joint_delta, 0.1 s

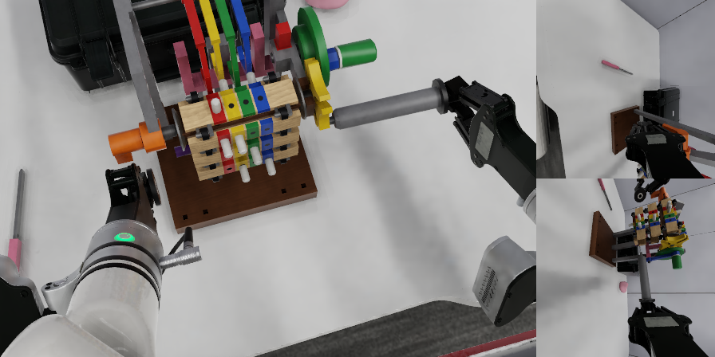R joints -8 100 -150 -77 -108 42 57, 370 -203 163, 94 22 -27, 27 2 96, 17. L joints -13 -113 134 117 9 -80 216, 352 127 174, 62 -8 -78, 78 1 62, 19. Camera 110 69 822, 32 -9 -94, -27 -96 0

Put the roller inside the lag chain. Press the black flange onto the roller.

R534512461589438585596486 L500500500500500500500486
